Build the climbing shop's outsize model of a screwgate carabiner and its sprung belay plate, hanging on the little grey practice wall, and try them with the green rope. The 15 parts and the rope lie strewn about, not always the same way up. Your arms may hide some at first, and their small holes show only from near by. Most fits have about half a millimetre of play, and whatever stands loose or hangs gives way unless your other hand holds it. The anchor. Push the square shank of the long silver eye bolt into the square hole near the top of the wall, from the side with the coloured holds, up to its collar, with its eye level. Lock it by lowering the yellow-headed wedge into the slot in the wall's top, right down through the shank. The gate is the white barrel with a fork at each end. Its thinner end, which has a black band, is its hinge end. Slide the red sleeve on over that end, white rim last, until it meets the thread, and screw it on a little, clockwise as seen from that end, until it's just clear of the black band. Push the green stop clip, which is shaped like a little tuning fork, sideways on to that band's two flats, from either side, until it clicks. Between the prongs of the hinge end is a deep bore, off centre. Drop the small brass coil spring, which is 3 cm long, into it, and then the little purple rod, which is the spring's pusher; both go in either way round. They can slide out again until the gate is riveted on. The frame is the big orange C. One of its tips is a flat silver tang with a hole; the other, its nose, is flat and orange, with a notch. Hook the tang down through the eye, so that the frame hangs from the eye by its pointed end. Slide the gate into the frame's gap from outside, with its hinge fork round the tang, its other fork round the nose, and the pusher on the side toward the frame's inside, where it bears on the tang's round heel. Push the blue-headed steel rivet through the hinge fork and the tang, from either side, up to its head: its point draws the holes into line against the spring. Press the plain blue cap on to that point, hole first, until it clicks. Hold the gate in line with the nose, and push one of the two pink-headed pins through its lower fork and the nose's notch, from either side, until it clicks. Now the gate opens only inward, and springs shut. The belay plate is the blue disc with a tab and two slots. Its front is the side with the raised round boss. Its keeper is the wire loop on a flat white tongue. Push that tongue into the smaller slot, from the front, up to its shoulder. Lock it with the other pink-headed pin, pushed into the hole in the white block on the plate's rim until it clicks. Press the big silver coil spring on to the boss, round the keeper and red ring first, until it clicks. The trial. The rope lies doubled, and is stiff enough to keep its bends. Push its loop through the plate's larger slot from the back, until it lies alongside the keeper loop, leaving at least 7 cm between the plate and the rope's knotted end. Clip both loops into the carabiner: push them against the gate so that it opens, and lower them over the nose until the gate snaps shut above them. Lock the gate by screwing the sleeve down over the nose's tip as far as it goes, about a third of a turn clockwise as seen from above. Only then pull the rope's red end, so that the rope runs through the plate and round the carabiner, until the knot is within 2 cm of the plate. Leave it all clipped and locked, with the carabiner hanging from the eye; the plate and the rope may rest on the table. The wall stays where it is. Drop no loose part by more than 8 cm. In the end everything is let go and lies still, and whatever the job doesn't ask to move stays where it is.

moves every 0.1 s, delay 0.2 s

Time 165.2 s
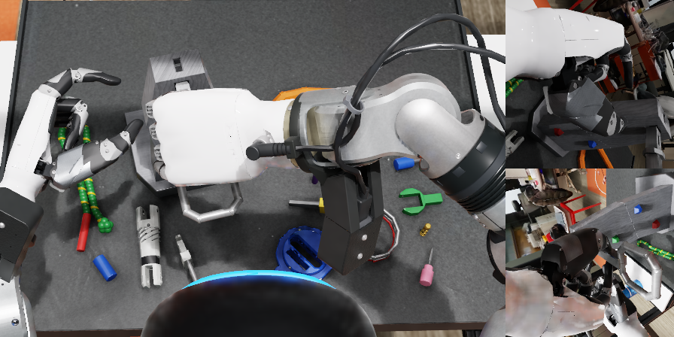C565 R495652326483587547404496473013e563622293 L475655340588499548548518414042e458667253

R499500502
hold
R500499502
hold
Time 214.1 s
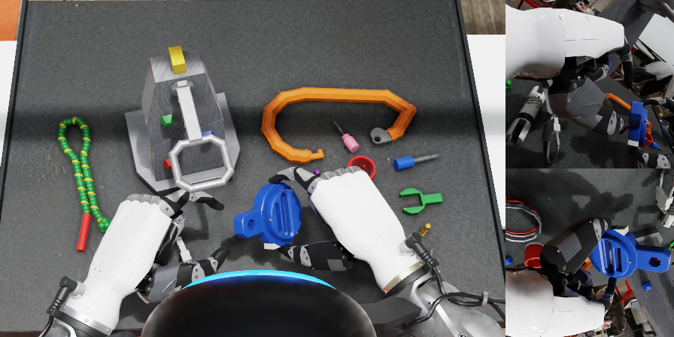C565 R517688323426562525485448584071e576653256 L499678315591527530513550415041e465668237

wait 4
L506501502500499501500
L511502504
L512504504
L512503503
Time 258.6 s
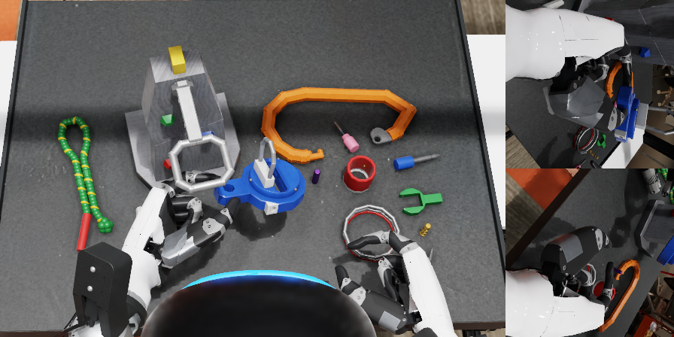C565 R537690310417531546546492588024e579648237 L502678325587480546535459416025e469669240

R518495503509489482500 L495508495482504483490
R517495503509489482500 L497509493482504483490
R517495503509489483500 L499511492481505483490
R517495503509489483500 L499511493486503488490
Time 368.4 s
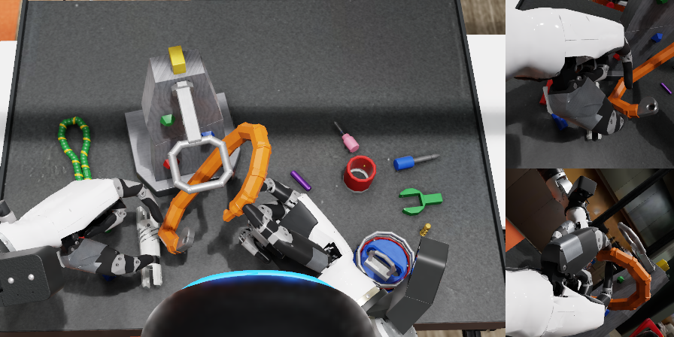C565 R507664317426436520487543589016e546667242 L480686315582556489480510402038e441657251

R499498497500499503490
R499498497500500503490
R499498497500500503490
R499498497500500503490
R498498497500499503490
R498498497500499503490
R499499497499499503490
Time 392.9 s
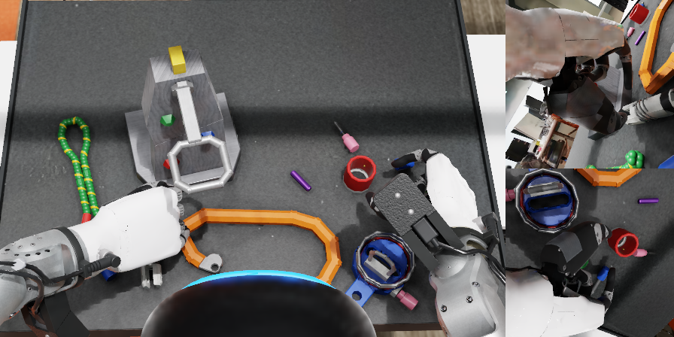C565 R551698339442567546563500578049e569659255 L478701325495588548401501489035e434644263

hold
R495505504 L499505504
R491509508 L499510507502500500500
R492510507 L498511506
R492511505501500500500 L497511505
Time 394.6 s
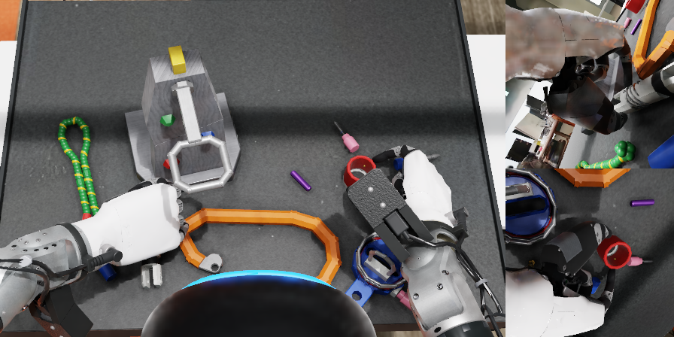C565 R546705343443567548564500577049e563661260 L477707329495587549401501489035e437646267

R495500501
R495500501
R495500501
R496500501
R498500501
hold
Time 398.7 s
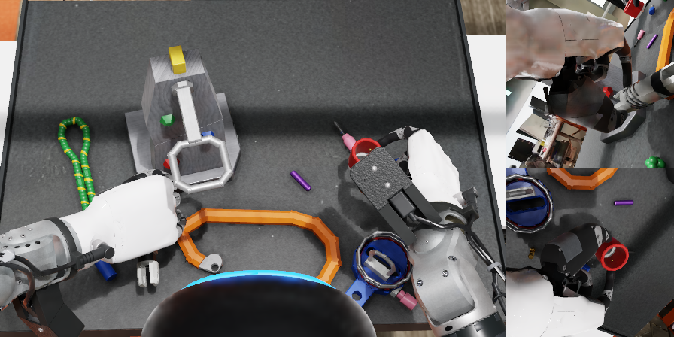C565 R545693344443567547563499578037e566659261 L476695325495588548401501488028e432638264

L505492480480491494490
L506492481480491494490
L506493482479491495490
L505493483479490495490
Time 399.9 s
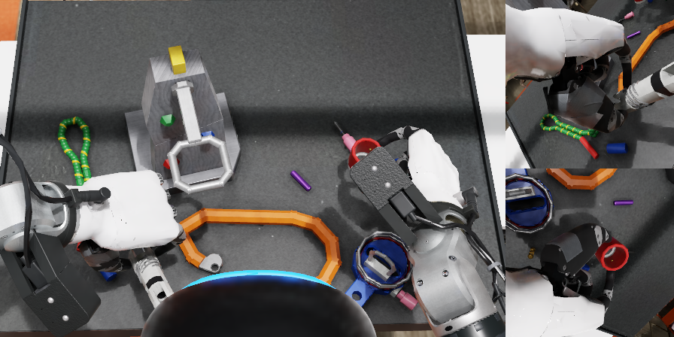C565 R545692344443567547562499578037e567659261 L479688309503598482410494456028e432634269

R486481492517489488490 L509493487479489494490
R486482492517489488490 L510494487479489494490
R486483491517489488490 L511493488479490495490
R486484491517488488490 L511492489479490495490
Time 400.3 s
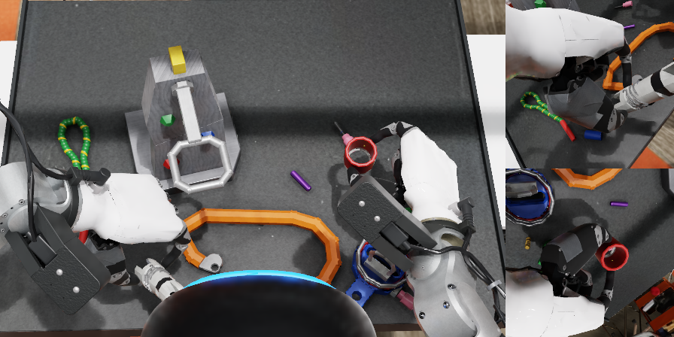C565 R541686341444564553551476583037e570658255 L482686304513590458417486446028e434634271

R486485490517488488490 L511492490479490495490
R486486490517488488490 L510493490479489495490
R486487490517489488490 L511492491479490495490
R486488489517489488490 L511492491479490495490
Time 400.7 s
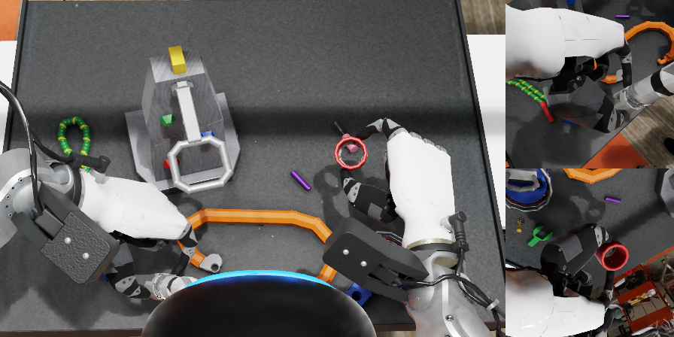C565 R537680338446561558534453581037e572657252 L485684301523576440423477441028e435636273

R487491489516489488490 L513492492479490495490
R488492489515489488490 L512492492479490495490
R488493489515489488490 L513492492479490495490
R489494488515490488490 L513491493479490495490
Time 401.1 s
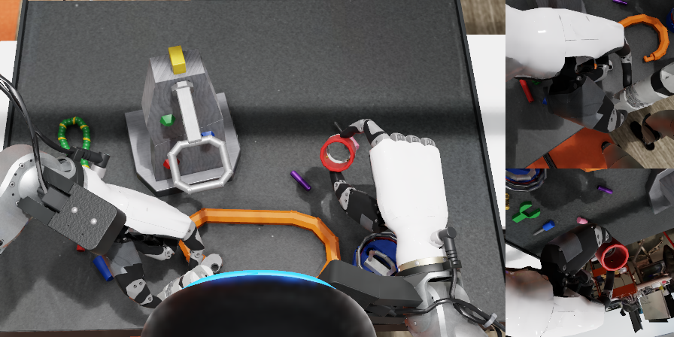C565 R532674336445555563516433573037e574655250 L488682297535558426429466439028e437637274

R489495488516489488490 L514492493479490495490
R489496488515489488490 L514492493479490496490
R489497489515489488490 L514492493479490496490
R488496489516490488490 L514492493479490496490e505510499
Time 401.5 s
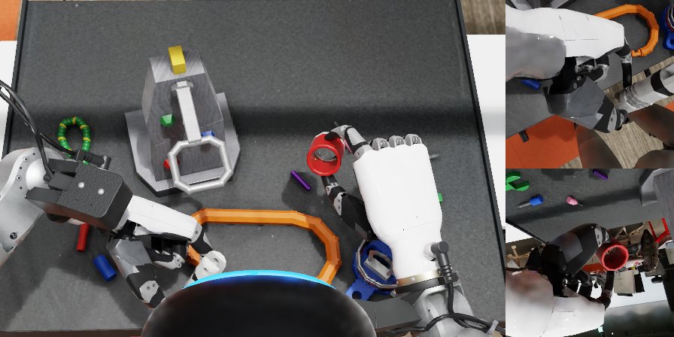C565 R528671332444550566497419559037e576653250 L493680295547538420434455440028e438639275

R489496489516490488490 L515492494479490495490e505511499
R489496489515490488490 L515491496480490495490
R489497490515489488490 L515490497480490495490
R489497490515489488490 L516491496479490495490
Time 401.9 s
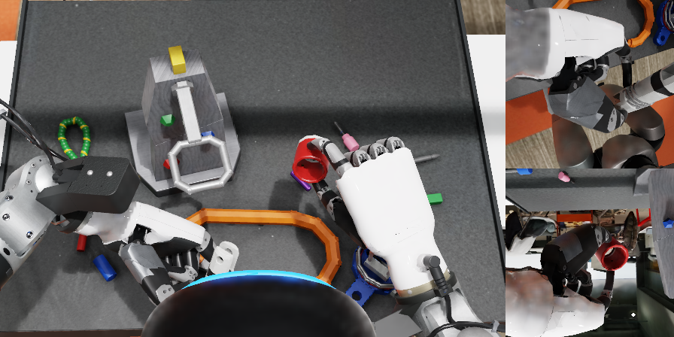C565 R524668329441544568479410539037e577652252 L497678293558516420439444444028e440642275

R490499490515490488490 L517492496479490495490
R490499490515490488490 L517492497479490495490
R490500490515490488490 L517491497479490495490
R491500491514491489490 L517491498481491495490
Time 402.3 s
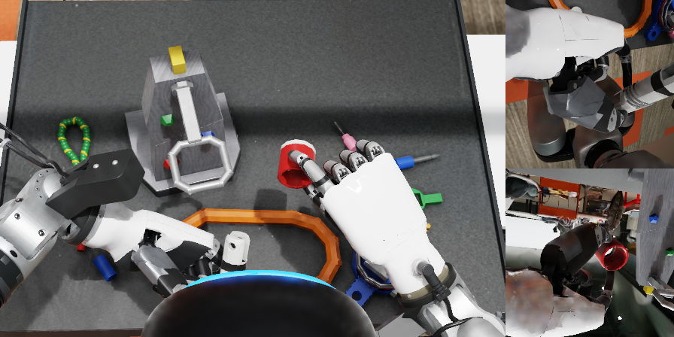C565 R519665326437538568463409517037e578651255 L503676291568495427443434452028e441645275

R493502492512492490490 L516492498483493495490
R495502493510494492490 L514492497486495496490
R497503495508495493490 L512493497488496496490
R497502496507496495490 L510494498490496497490
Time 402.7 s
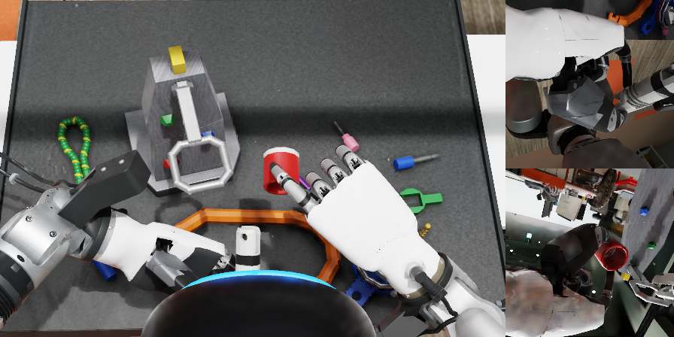C565 R516664323434534567452412497037e578650257 L507675291575478437444427460028e442647274

R498502497507496495490 L511494498491497496490
R498502497506497495490 L511494498491497497490
R499503498505498496490 L510494498492497497490
R500503499503499497490 L506495498495498498490
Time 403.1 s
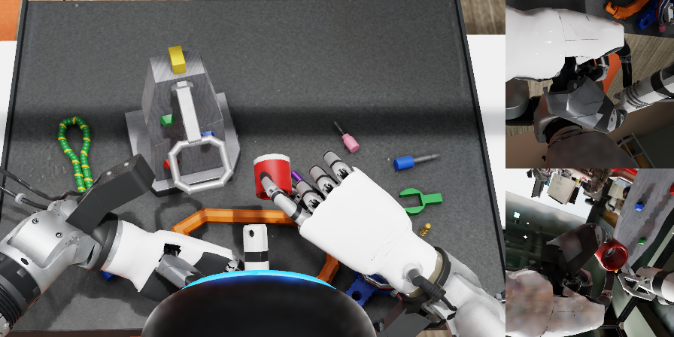C565 R514663321431532565447416486037e578650259 L510674291577470444445424464028e443648274

R502503500 L504495497498500498490
R502502501 L503496497
R503502502 L503497498
R503502502 L502497498
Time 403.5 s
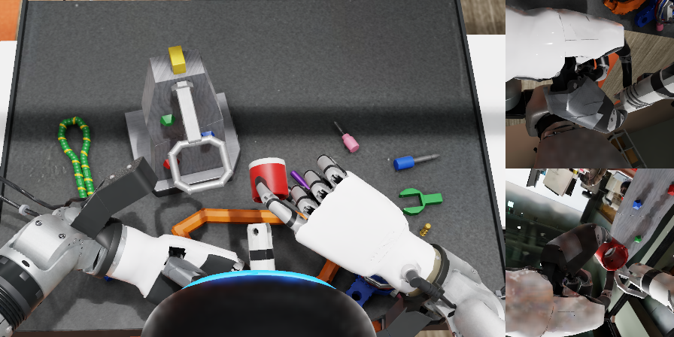C565 R513664321431532565445418482037e578649260 L511673291579468448446423466028e443649273

R503503501 L502497498
R503503501 L502497498
R503503501 L502497498
R503503501 L502497498
R503503501 L502497498
R503503501 L502498498
R503503501 L501499498
R503502501 L501499498
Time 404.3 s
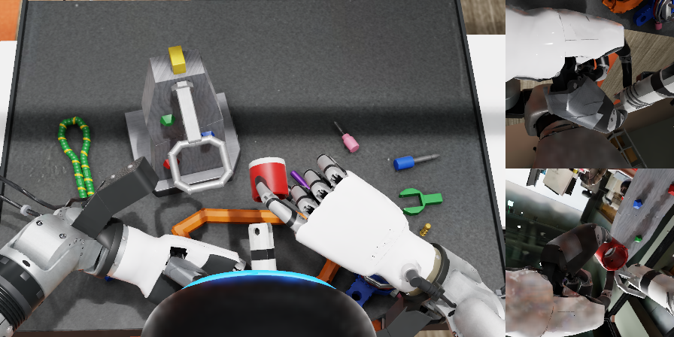C565 R513663321431532565445418482037e578649260 L512673291578467448445424466028e443649273

R502502501 L501499498
L501499499
hold
hold
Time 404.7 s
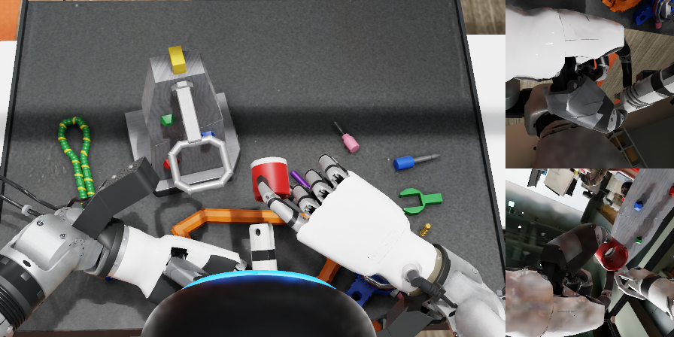C565 R514664321431532565445418483037e578649260 L512673291578467447445424466028e443649273

hold
R499500499502499499490 L504499500497499499490
R497500498504498498490 L506498501494498498490
R496501497505496497490 L508498502493497498490
R495500497506496496490 L508499502493496499490
R495500497506496496490 L508499502493496499490
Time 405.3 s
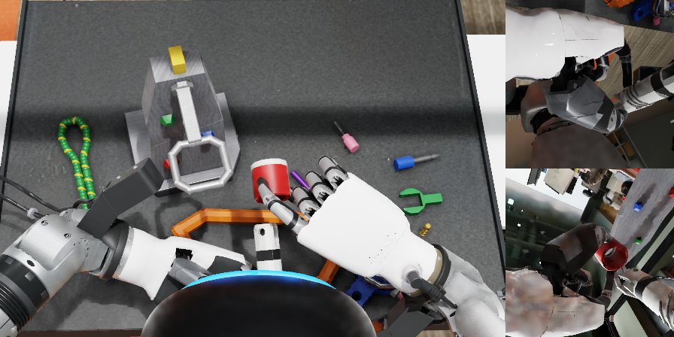C565 R514664321431532565444419480037e578649260 L513672291578463449444424469028e444650274

R495500497506496496490 L507498502493497499490
R496499498504497497490 L505498501496498499490
R498499499 L501500501
hold
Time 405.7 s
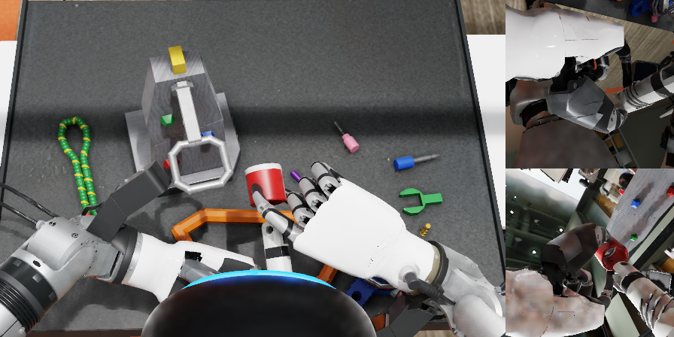C565 R512665320430531564442423473037e578649261 L516672291579458455444422473028e445651274

R499498500
R499498500
R499498500
hold
hold
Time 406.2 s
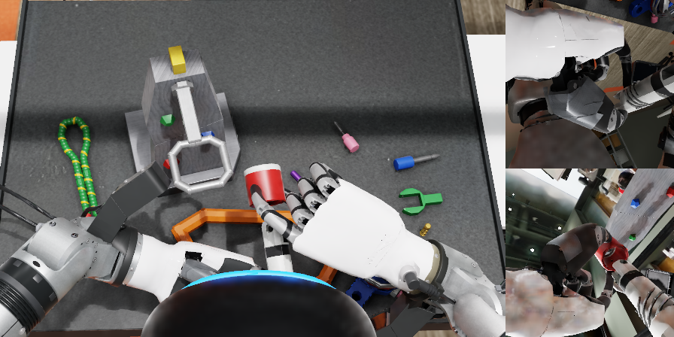C565 R512665320430531564441424472037e578649261 L516672291580458456444422473028e445651273

hold
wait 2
R501500497
R502500494501500500490
R503500493
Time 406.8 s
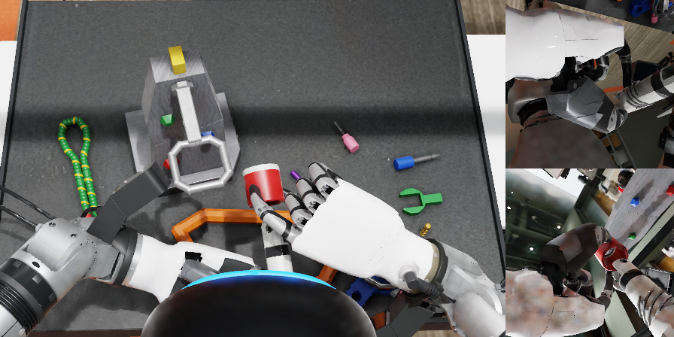C565 R512664319429531564442424471037e578649261 L516672291580458456444422473028e445651273

R503500494
R503500494
R503501493501500501490
R503501494
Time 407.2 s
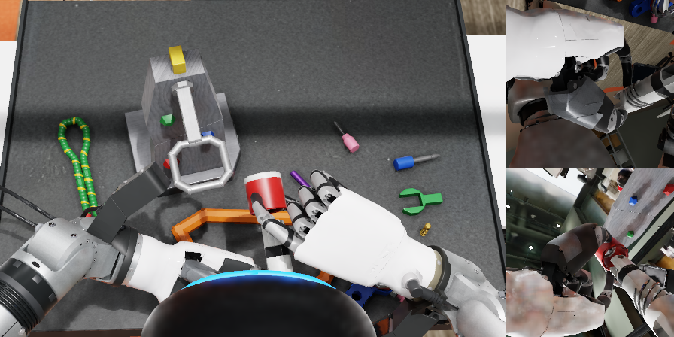C565 R513664317429530564441424471037e579649260 L516672291580458456444422473028e445651273

R502500497
hold
hold
hold
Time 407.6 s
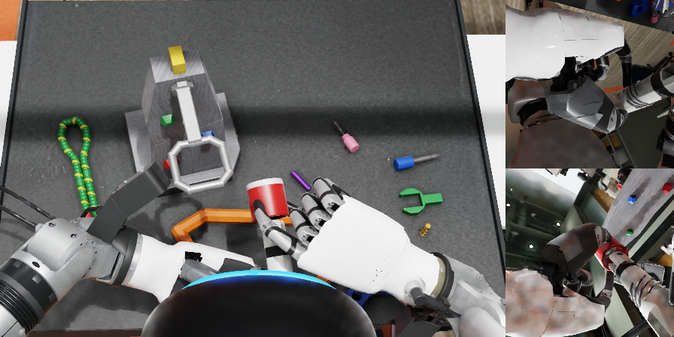C565 R513664316429529563442424470037e579648259 L516672291580458456444422473028e445651273

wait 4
R500501499
hold
R500501498
hold
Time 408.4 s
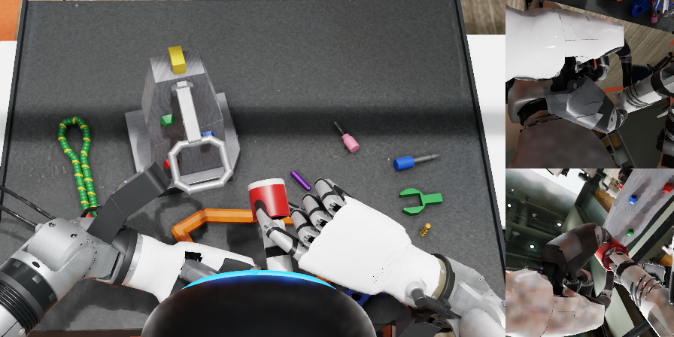C565 R513664316429529564442424470037e579648258 L516672291580458456444422473028e445651273

R500500498
hold
R500501498
R500501498
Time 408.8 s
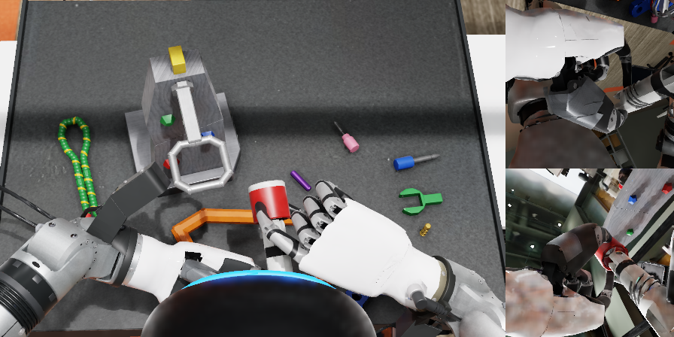C565 R514665315429529564442424470037e579648258 L516672291580458456444422473028e445651273

R500501498
hold
R500501498
R500501497
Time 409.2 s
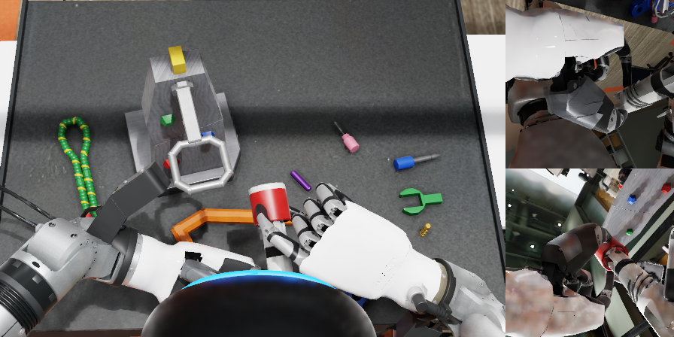C565 R514665315429529564442424470037e579648257 L516672291580458456444422473028e445651273

R500501495
R500501495
R501501493
R501501493
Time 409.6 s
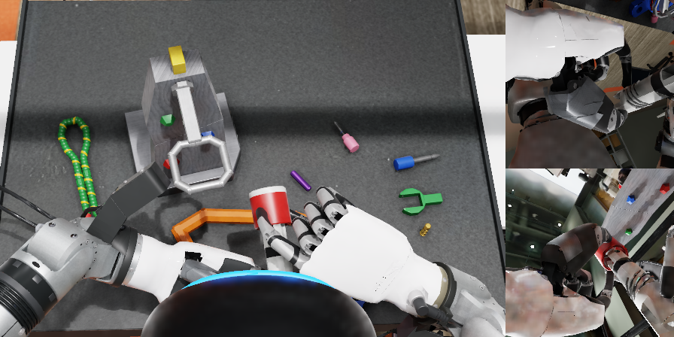C565 R514665313429529564442424470037e580648256 L516672291580458456444422473028e445651273

R501502492
R500502492
R500501494
R500501494
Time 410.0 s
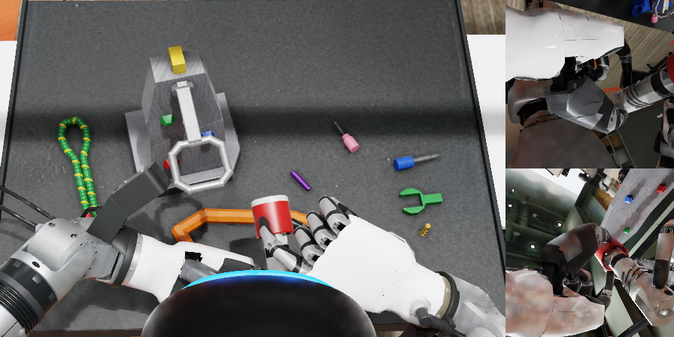C565 R514666311429529564442424470037e580648255 L516672291580458456444422473028e445651273

R500502493
R500502494
R500501495
R500502495
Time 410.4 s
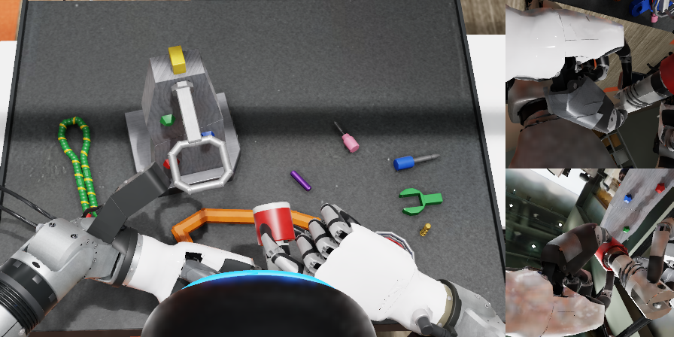C565 R515665310429529565442424470037e580648253 L516671291579458456444422473028e445651273

R500502495 L500501502
R500500500500500500490 L500501502
L500501502
L499501502
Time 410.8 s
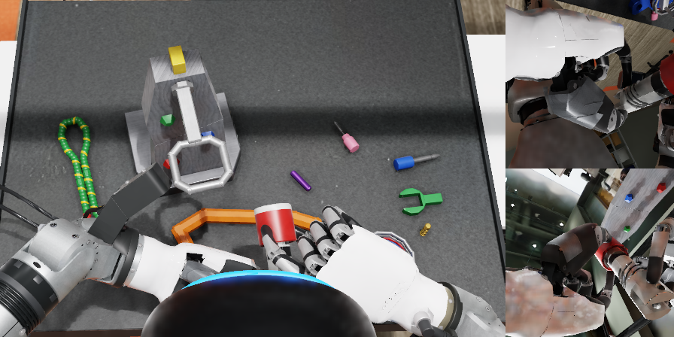C565 R515665309430529565442424470037e581648253 L516671291579457456443422473028e445651273

L499501502
L499501502
R498501499499500500490 L499501502
R498501498 L499501502
R499501497 L499501502
R499501496
R499501495
R499501495
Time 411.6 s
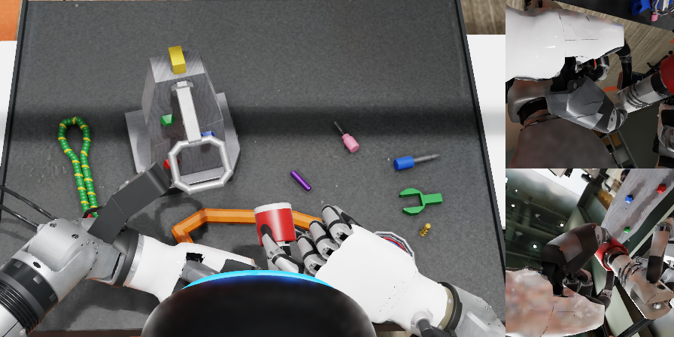C565 R515665309430529565441424471037e581648253 L516671291579458456443422473028e445651273

R499502494
R500502494 L500501502
R500502493 L500501502
R500502493 L500501502
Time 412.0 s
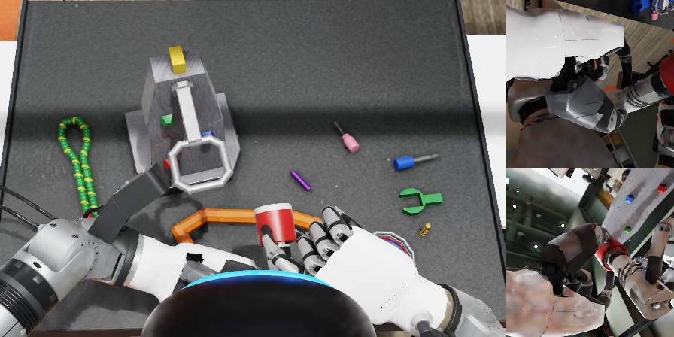C565 R515665309431529566441424471037e581648252 L516671291579457456443422474028e445651273

R500502492 L499501503
R500500500500500500490 L499501503
L499501503
L499501503
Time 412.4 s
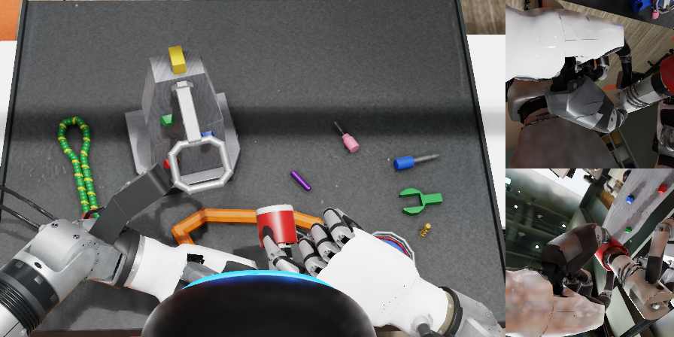C565 R515665309431529566441424472037e581648252 L516671290579457456443422474028e445651273

L499501502
L499501502
R500500501 L499501502
R499500503 L499501502
R498500503 L500501502
R497500502
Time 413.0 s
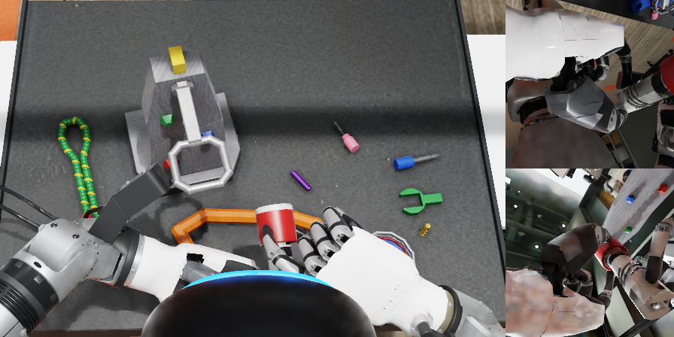C565 R515665309431529566441424471037e581648252 L516671291579457456443422474028e445651273

R498500501
R498500500
hold
hold
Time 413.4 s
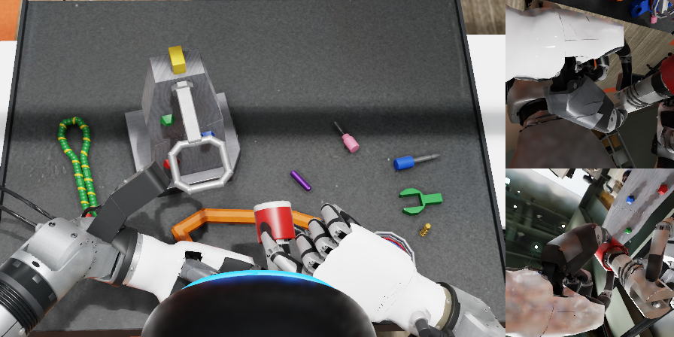C565 R515665310431529566441424472037e580648253 L516671292580458456444422473028e445651273

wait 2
R498500500500499500490
R498500501
R498500502500498500490
R499500502
hold
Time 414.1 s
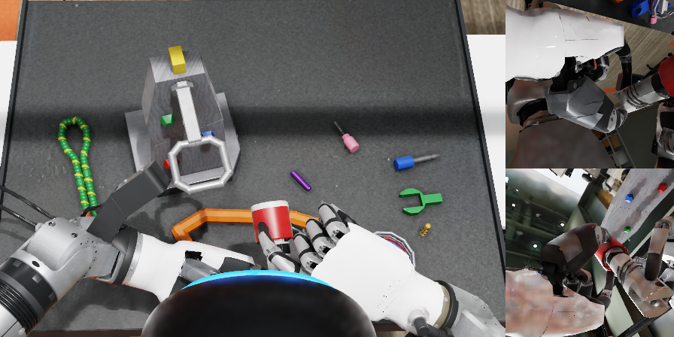C565 R514665310430529565441425470037e580648253 L516672292580459457444422472028e445651273

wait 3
R501500501
hold
R502501500
hold
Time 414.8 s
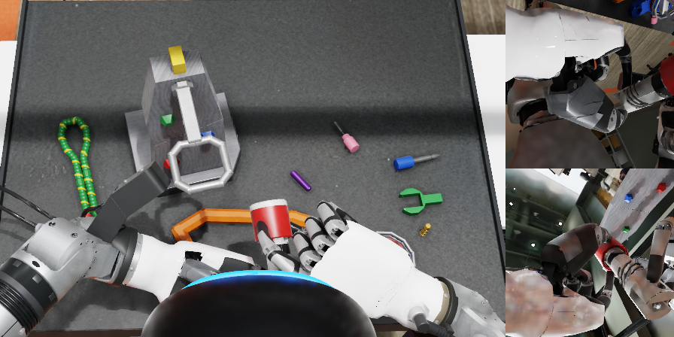C565 R514665310429529565441425470037e580648254 L516672292580458456444422473028e445651273

R501501499
R501501499
R501501498
R501501498
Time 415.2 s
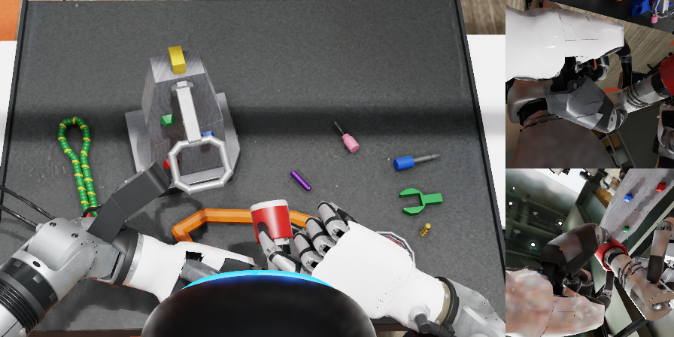C565 R514665310429529564442425470037e580648254 L516672291580458456444422473028e445651273

R501501497
R501501498
R502501497
R502501496
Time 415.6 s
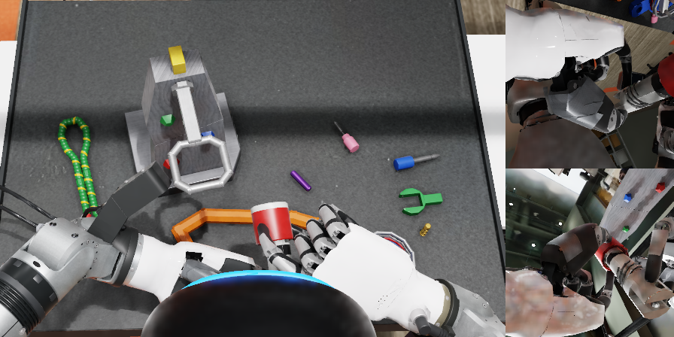C565 R514666310429529565442424470037e580648254 L516672291580458456444422473028e445651273

R501502496
R501502497
R501502496
R501502495
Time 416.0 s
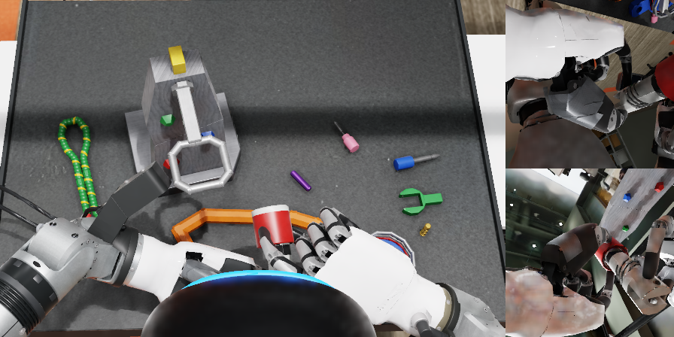C565 R514666309429528565442424470037e580648253 L516672291580458456444422473028e445651273

R501502495
R502502495
R502502495
R501502495
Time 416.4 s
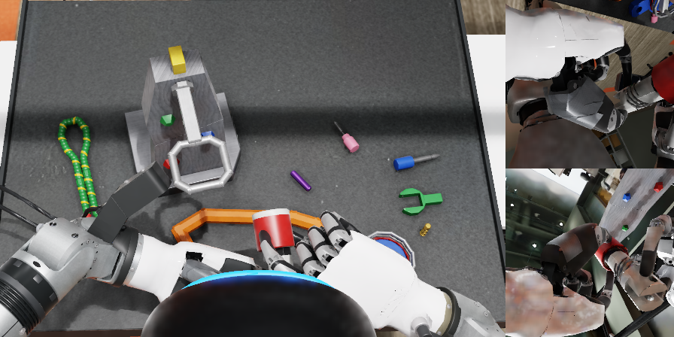C565 R515666308429528565442424470037e580648252 L516671291580458456444422473028e445651273

R501502496
R501502497
R501502498
R501501498
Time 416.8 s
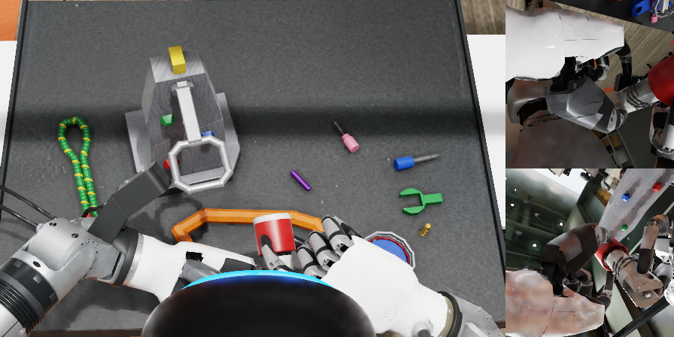C565 R515666307429528565442424470037e581648251 L516671291580458456444422473028e445651273

R501502498
R501502499
R501502499
R501502499
R501502499
R502502499501501500490
R502502498
R502503497
R502503496
R501502496
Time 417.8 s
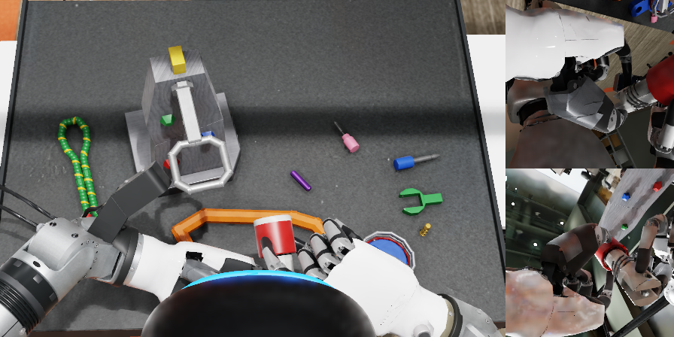C565 R515666306429527565443424470037e580648251 L516671291580458456444422473028e445651273

R501502496
R501502495
R501502495
R501502495
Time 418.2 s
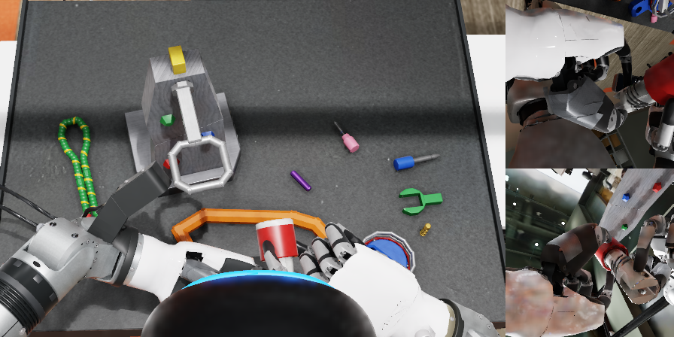C565 R515667305430527566443424470037e581648250 L516671291580458456444422473028e445651273

R501502495
R501502494
R501502494
R501502494
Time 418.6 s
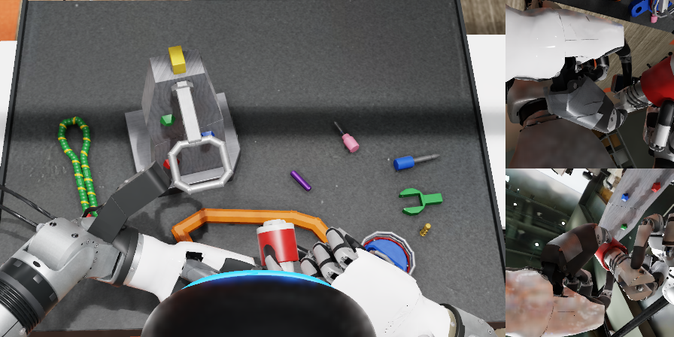C565 R516667304430527566443424470037e581648249 L516671291580458456444422473028e445651273

R500502495
R501502494
R500501496
R500501497
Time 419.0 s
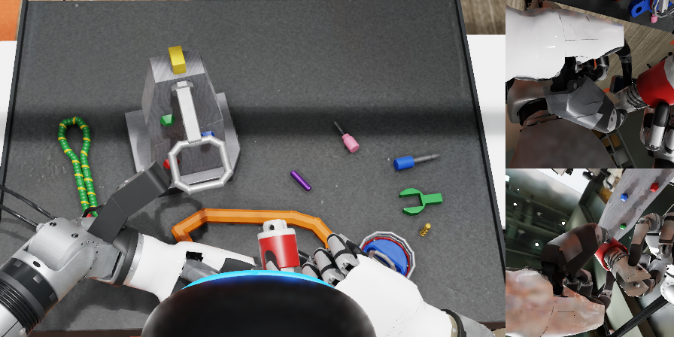C565 R516667303430527566443424470037e581648248 L516671291580458456444422473028e445651273

R500501498
R500501498
R500501498
R500501498
R500501498
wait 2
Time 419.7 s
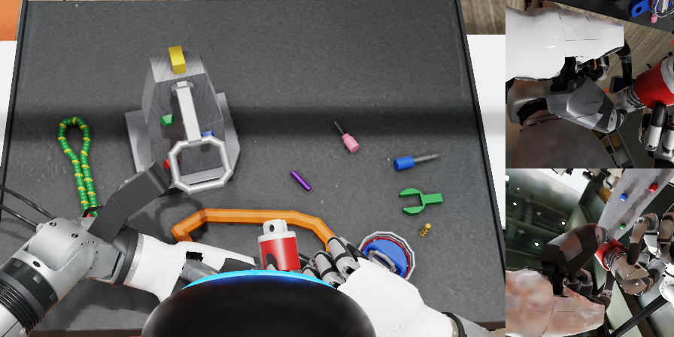C565 R516667302430527566442424470037e581647248 L516671291580458456444422473028e445651273

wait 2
R500500500500500500524
R500500500500500500524
R500500500500500500518
R500501500500501500505
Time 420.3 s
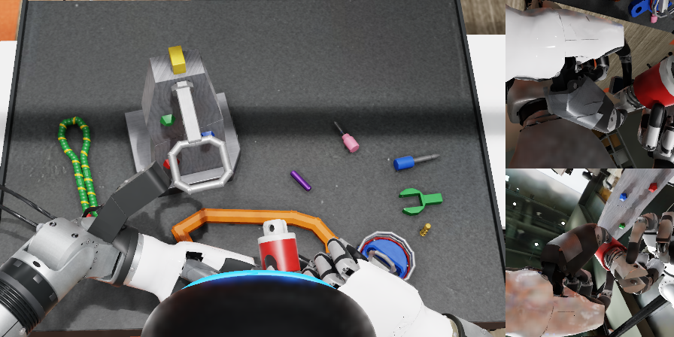C565 R516667302430527566442424470046e581647248 L516671291580458456444422473028e445651273

hold
hold
hold
hold
